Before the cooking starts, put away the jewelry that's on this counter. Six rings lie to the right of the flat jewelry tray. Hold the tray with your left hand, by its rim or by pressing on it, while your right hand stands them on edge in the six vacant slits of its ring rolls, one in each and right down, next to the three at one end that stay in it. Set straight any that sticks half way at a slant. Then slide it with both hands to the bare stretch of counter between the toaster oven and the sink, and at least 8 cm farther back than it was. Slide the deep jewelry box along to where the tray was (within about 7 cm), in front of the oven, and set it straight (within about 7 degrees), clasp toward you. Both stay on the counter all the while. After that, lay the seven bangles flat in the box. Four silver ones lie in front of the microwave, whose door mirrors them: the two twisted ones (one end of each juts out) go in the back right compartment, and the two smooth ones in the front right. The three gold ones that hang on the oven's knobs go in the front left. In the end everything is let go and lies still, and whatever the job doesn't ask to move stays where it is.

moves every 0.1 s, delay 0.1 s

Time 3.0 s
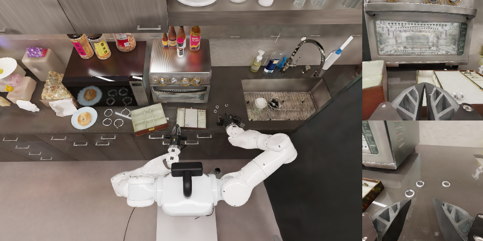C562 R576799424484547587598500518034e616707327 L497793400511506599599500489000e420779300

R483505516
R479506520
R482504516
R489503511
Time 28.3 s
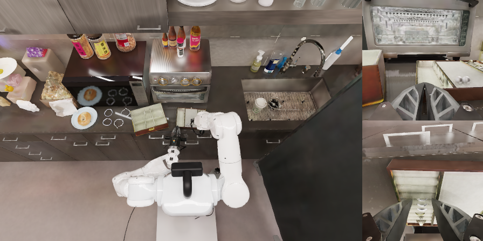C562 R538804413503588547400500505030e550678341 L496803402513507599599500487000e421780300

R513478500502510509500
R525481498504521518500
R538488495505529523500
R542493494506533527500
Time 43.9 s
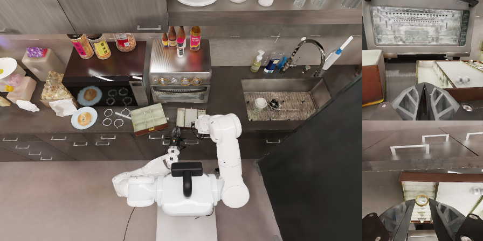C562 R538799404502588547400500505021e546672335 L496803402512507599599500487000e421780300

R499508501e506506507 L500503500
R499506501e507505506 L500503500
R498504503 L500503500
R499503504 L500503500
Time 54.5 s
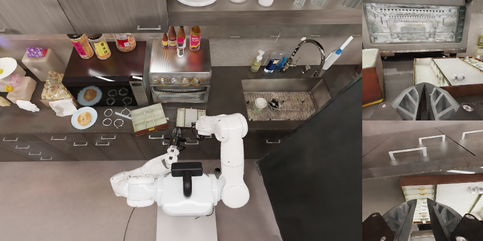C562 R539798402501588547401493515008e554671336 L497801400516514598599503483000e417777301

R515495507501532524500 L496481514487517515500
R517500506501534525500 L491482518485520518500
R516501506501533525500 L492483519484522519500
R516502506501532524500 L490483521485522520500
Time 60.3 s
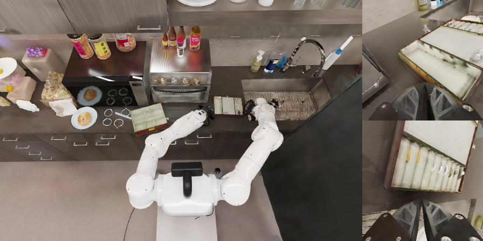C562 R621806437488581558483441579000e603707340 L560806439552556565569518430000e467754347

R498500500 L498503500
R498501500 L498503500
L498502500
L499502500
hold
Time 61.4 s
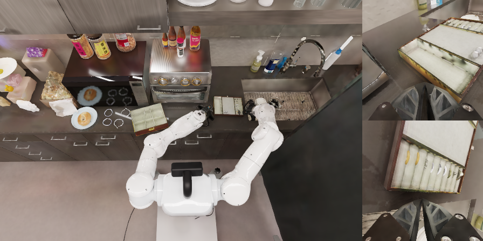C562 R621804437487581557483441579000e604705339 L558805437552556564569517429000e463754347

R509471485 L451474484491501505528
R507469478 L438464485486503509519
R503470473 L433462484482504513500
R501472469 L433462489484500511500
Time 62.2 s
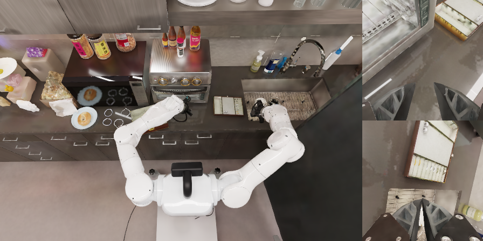C562 R623782420487581558482441579000e609684321 L515786424536585538570502429027e432731349

R501494490 L452499501501472501500
R501498494 L458504500503469499500
R501500497 L458507502504467499500e485500491
R501501498 L459509502505466498500e490503494
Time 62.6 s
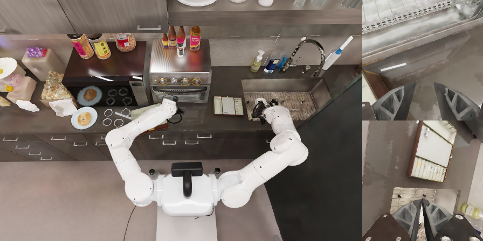C562 R624778416487581558483441579000e610681317 L493786424514585550595503469027e422730344

R501501499 L459508503506465499500
L465509501504469499500
L471507501504473499500
L481504502503482499500
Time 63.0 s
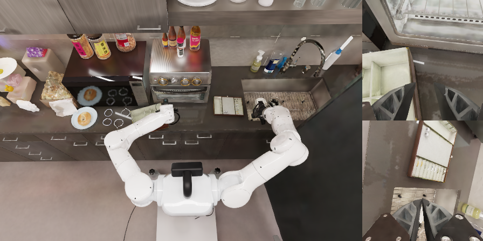C562 R624779416487581558483441579000e610681317 L476789426488581558598501518027e420732342

L488503501501489499500
L494500502501495499500
Le500494501
Le500494501
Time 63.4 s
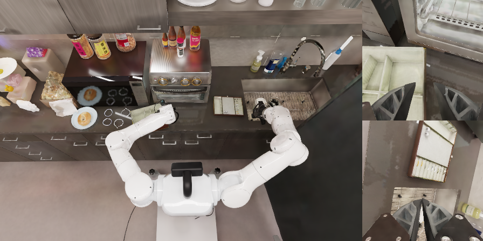C562 R624779416487581558483441579000e610681317 L472791426481580557595500532027e421734343

L498498501
hold
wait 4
L500509500
L499519501500502501500
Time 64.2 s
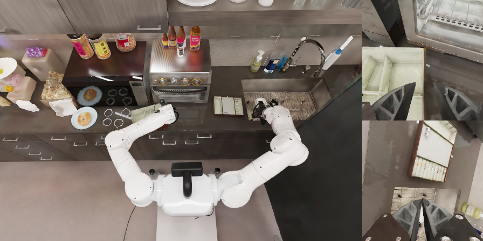C562 R624779416487581558483441579000e610681317 L472791426482580557595499531027e421733343

L499523500
L499521499
L501514500
L501511499
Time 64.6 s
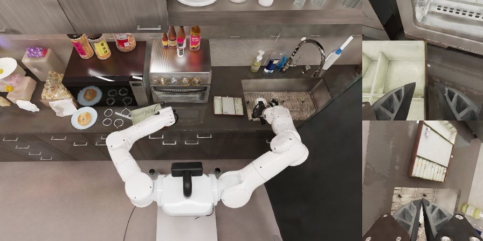C562 R624779416487581558483441579000e610681317 L471798427482580558595500530027e421735342

L502505500500500499478e501494502
L501503499500500499478e501492502
L500499501500500500490
hold
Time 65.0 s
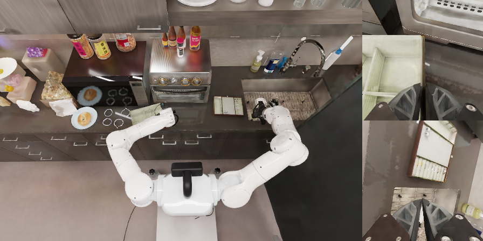C562 R624779416487581558483441579000e610681317 L472800426482580558595500530004e421734343

hold
hold
L503500500
L507500500
L516500499500502500500
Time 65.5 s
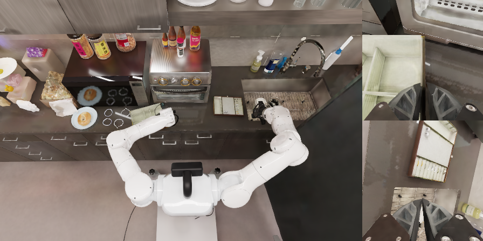C562 R624779416487581558483441579000e610681317 L472800426482580557595500530004e421734343

L526500498500504500500
L537500496500505500500
L542500496500505499500
L549500495500506499500
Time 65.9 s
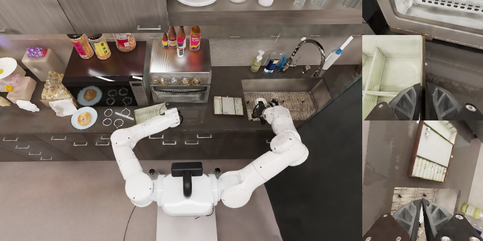C562 R624779416487581558483441579000e610681317 L479800426483580558596501527004e426734346

L551500495500506500500
L555501494500507499500
L553501494500507499500
L551500494500507500500e535497508
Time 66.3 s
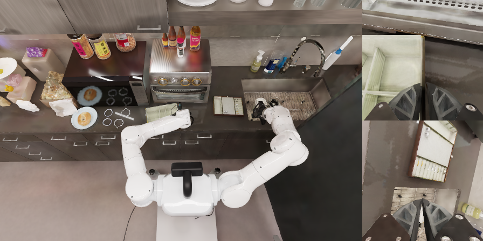C562 R624779416487581558483441579000e610681317 L501800425489580559598500518004e440735351

L553500493500507500500e538496507
L554500493500507499500
L553500494500507499500
L549500494499506499500
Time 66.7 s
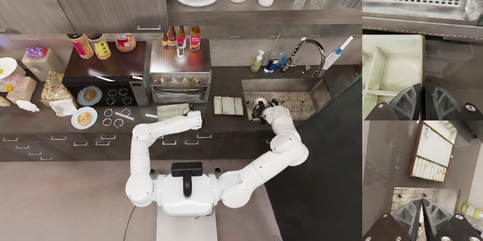C562 R624779416487581558483441579000e610681317 L521800423494579560600500510004e454735353

L546501494499506500500
L537500495500505500500
L532501494500504499500
L520501496
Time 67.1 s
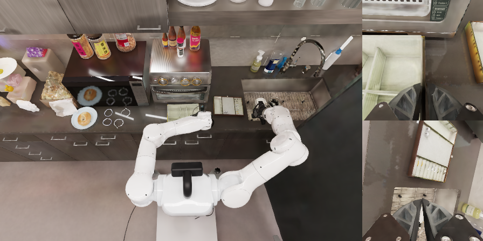C562 R624779416487581558483441579000e610681317 L536800422498580560600501503004e466735353

L514501497
L508501498499501500516
L505501497499502499516
L503501498500501499509
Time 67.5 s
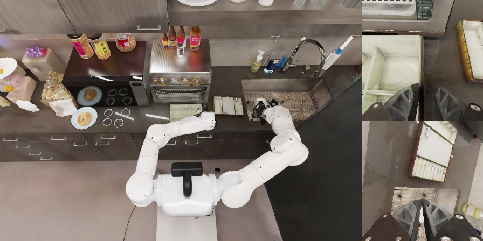C562 R624779416487581558483441579000e610681317 L541800422499580560600500501014e471735353

hold
hold
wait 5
L499489498501502500500
L498479497502505500500
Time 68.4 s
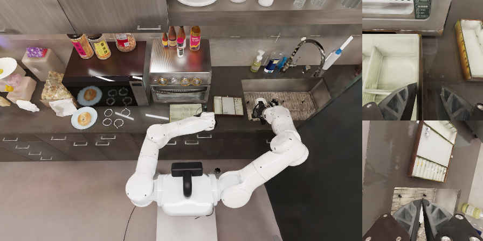C562 R624779416487581558483441579000e610681317 L542800421500580560600500500019e469734353

L494463497504507500500
L490455495505508500500
L466467494503505499500
L441485493500501499500
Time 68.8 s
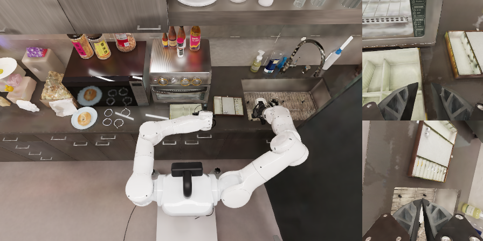C562 R624779416487581558483441579000e610681317 L539786418507577564599500490019e459729354

L422498493497497500500
L420500492497496500500
L419501492497496501500
L420501491496497501500
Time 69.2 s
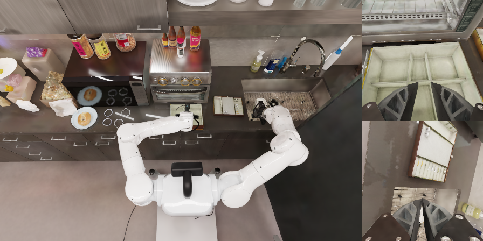C562 R624779416487581558483441579000e610681317 L514785415506579562600499492019e435727351

L419502491496496500500
L418504491496495500500
L418506490496496500500
L418506490496496500500
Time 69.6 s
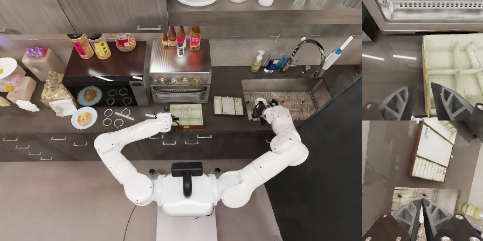C562 R624779416487581558483441579000e610681317 L482787410503582557600499496019e411725336

L417508491496494501500
L419509491496494501500e469503451
L419511491495495500500e475504453
L418512491495494500500
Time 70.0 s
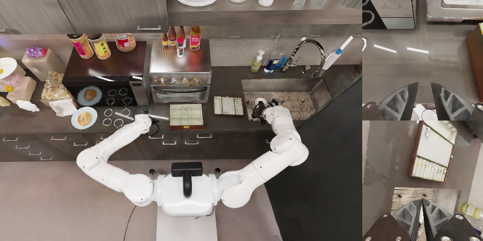C562 R624779416487581558483441579000e610681317 L446791405500586551600499501019e395725314

L417513491495493501500
L418514491495494501500
L426514491495494501500
L434512491496494500500
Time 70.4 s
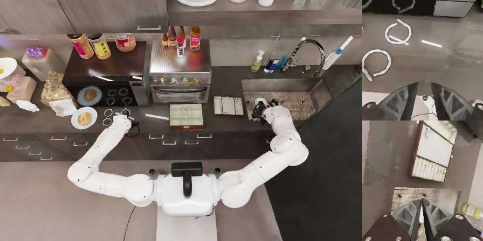C562 R624779416487581558483441579000e610681317 L418795401498589545600499507019e389724301

L455508494497496500500
L469506495498497501500
L488503498
L493502498
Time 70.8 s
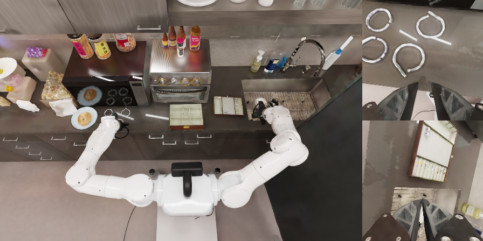C562 R624779416487581558483441579000e610681317 L399799399495591541599500512019e388724297

L498500498
L498500498
L498500499
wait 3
L498503506
L498506513
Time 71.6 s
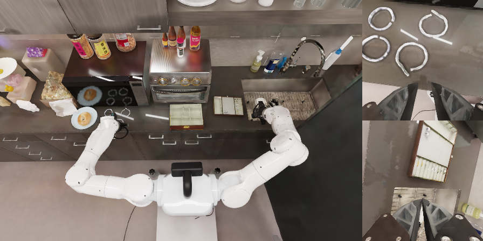C562 R624779416487581558483441579000e610681317 L397799399495591541599500513019e389724297

L501510524
L501514531
L501515527
L501516519
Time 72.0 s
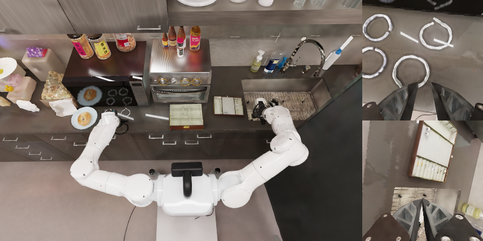C562 R624779416487581558483441579000e610681317 L396803408495591541599500513019e391726305

L501515510
L502514503
L502510500
L502506500
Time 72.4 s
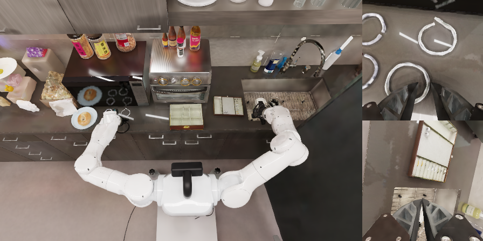C562 R624779416487581558483441579000e610681317 L396809412495591541599500513019e393728310

L502503501500500500481
L502502501500500500481
L503502500499501499493
L503502500499501499495e501495503
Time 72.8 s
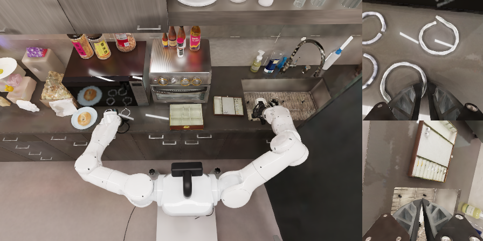C562 R624779416487581558483441579000e610681317 L396809412494591541599500513005e393728310

L503492500500501500495e500492501
L503481499500500500495
L502484501
L501493503
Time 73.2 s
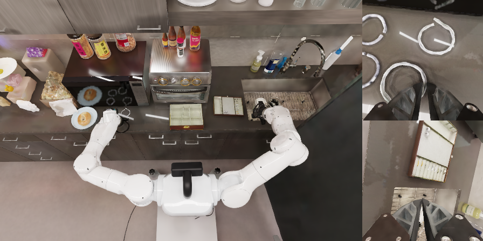C562 R624779416487581558483441579000e610681317 L396806411495591540599500513005e392726310

L501499501
hold
L501499501
L501499501
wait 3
L501489501
L502479501
L526473500500505500496
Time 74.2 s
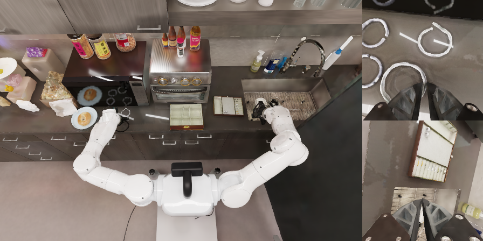C562 R624779416487581558483441579000e610681317 L397802412495591540599500513005e392725310

L551474498500509499496
L571478497500512498496
L578482497500512499496
L582484497500513499496
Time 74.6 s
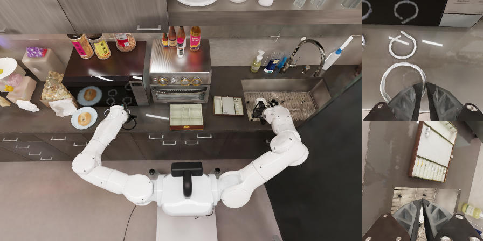C562 R624779416487581558483441579000e610681317 L417793411500592540600499501005e393723312

L582483497500514499496
L581486498500513499496
L581488500500513498496
L581492501500513499496
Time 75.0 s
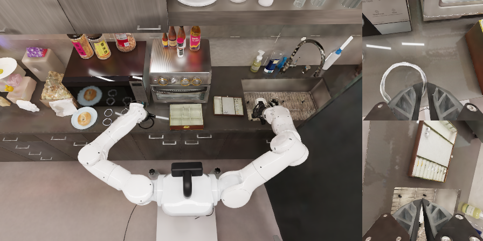C562 R624779416487581558483441579000e610681317 L450787411509592539599497484005e399721322

L581494504500513499496
L582498505500513499496
L580499507500512499496
L581502508500512499496
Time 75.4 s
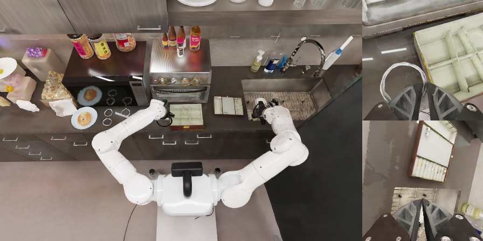C562 R624779416487581558483441579000e610681317 L483785413518591537594496466005e413721338

L581504508499511499496
L581506508499511499496
L582505508500512499496
L568513511499509499496
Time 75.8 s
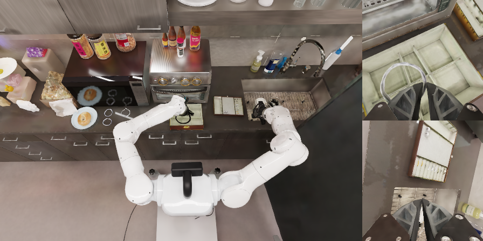C562 R624779416487581558483441579000e610681317 L516786418525591533587494451005e436722351

L555521514499507499496e558504509
L530531514e541505504
L512535513
L501532507
